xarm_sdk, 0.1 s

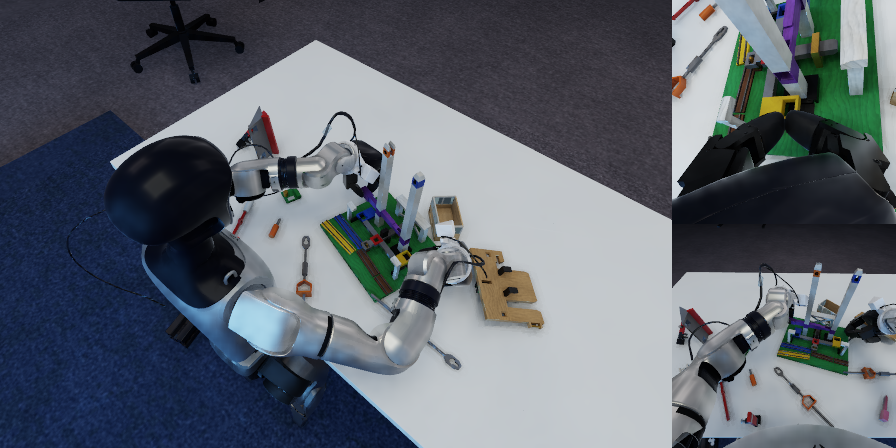R 341 -187 53, -13 77 -63, 91 -16 -38, 0, tips -11 82 124, -10 90 123, -49 43 59. L 399 9 65, -13 -14 -98, 95 -29 -9, 15, tips 6 71 125, 7 92 131, 46 40 57. Camera -106 -358 794, 43 39 -81, 67 -74 0
right.set_servo_cartesian([340.6, -187.5, 52.9, -149.1, -42.7, 58.1])
right.set_gripper_position(0)
right.move_thumb(-10.7, 82.1, 124.0)
right.move_index(-10.2, 89.9, 122.5)
right.move_middle(-49.1, 43.0, 59.4)
left.set_servo_cartesian([399.1, 9.0, 64.6, -175.0, 10.0, 74.1])
left.set_gripper_position(128)
left.move_thumb(5.7, 70.6, 124.6)
left.move_index(6.9, 92.1, 130.6)
left.move_middle(45.7, 40.0, 57.4)

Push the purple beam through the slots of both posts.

right.set_servo_cartesian([336.4, -173.8, 48.1, -142.1, -43.5, 51.8])
left.set_servo_cartesian([399.1, 9.1, 64.6, -175.1, 10.0, 74.1])
left.set_gripper_position(0)
left.move_thumb(5.6, 70.8, 124.5)
left.move_index(7.1, 92.8, 130.9)
